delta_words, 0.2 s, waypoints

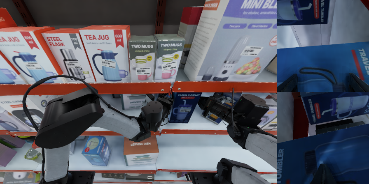R 280 342 370, -52 9 85, -10 98 -16, 0. L 155 351 377, 56 -6 82, -2 -100 -5, 60. Camera 883, 0 64 77, 100 1 0

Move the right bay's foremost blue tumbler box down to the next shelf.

R left 24 up 16 near 16 tipaway 2 ccw 8 tipright 1 L right 10 up 20 near 20 tipaway 2 cw 6 tipright 2 open 1
